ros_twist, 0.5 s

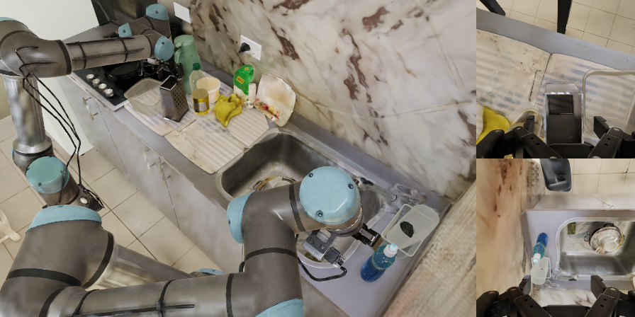R 371 -455 662, 49 -5 -87, 3 100 -4, 87. L 606 506 421, 0 0 -100, -28 96 0, 88. Camera -42 -522 1297, 47 44 -77, 69 -72 0

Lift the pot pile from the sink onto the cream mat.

right_twist: {linear: {x: 0.000, y: 0.000, z: 0.000}, angular: {x: 0.00, y: 0.00, z: 0.00}}
right_gripper: {position: 0.087}
left_twist: {linear: {x: -0.021, y: 0.000, z: 0.055}, angular: {x: 0.00, y: 0.00, z: 0.00}}
left_gripper: {position: 0.088}
